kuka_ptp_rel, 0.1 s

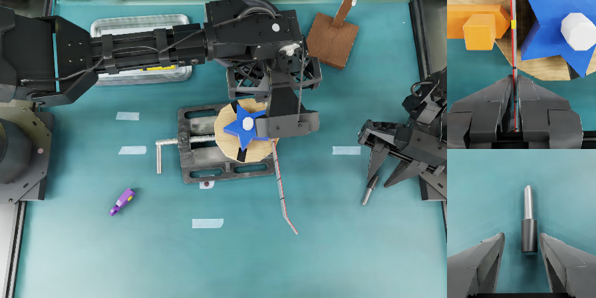R joints -38 1 74 63 51 -157, -47 -298 19, -65 28 -71, 44 90 -6, 28. L joints 10 43 -37 0 84 93, 98 -69 93, 0 0 -100, -11 99 0, 3. Camera -139 0 674, 23 2 -97, 0 -100 -2

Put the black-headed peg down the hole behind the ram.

R: PTP_REL {A1 0.19, A2 0.32, A3 -0.24, A4 -0.09, A5 0.13, A6 0.33}
R: GRIP(26.1)
L: GRIP(0.0)
